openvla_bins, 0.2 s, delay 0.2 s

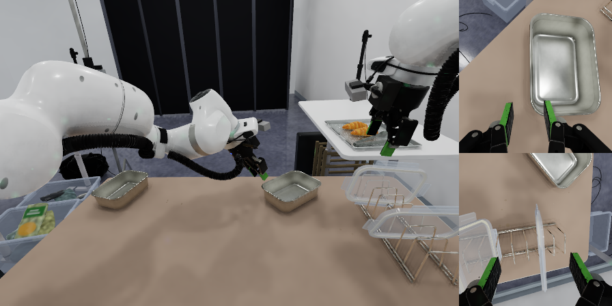R 379 -21 588, -4 80 60, 13 -59 80, 90. L 104 75 802, 52 68 52, 57 18 -80, 45. Camera 502, -6 -91 -42

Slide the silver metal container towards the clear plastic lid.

132 127 129 128 126 126 254 132 127 130 128 130 128 128
